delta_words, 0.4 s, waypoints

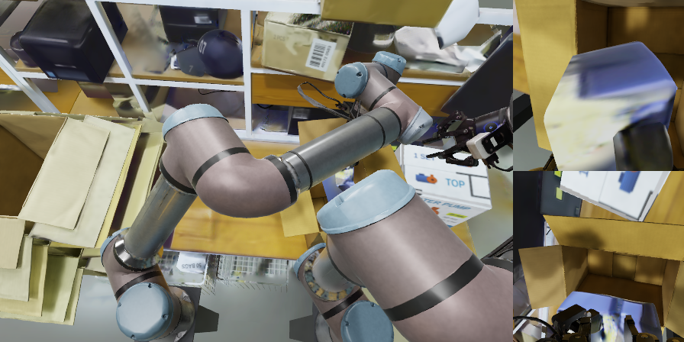R 454 602 404, -48 85 21, 12 30 -95, 33. L 271 742 442, -19 89 -42, 96 27 13, 82. Camera 1090, 1 87 49, 100 -1 0

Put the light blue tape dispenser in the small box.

R close 1 L left 13 down 165 near 8 tipnear 1 tipleft 2 close 40
